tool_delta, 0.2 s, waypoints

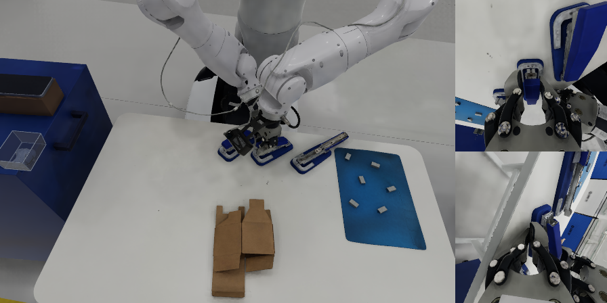R 165 721 578, 46 62 -63, 36 -78 -51, 0. L 116 679 511, -8 100 -5, -50 0 86, 26. Camera 729, 2 81 59, 100 -3 0

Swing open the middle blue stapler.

R499500500500500500500 L498499490500501500493
